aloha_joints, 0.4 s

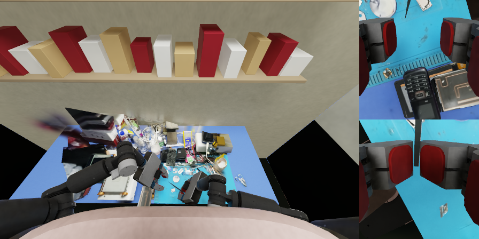R joints -92 102 -166 79 -5 -71 -165, 249 -14 58, 8 31 -95, 87 -49 -8, 7. L joints -102 -95 151 -87 -19 84 47, 294 104 104, -6 -28 -96, -94 35 -5, 55. Torso joints 246. Base. Camera 79 0 943, 66 0 -75, 0 -100 0
[-1.784, -1.652, 2.639, -1.524, -0.337, 1.471, 0.813, 0.52, -1.608, 1.778, -2.890, 1.375, -0.091, -1.240, -2.886, 0.07, 0.246, 0.000, 0.000, 0.000]

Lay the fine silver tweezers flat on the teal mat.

[-1.791, -1.805, 2.690, -1.403, -0.310, 1.458, 0.887, 0.46, -1.608, 1.778, -2.890, 1.375, -0.092, -1.242, -2.886, 0.06, 0.246, 0.000, 0.000, 0.000]
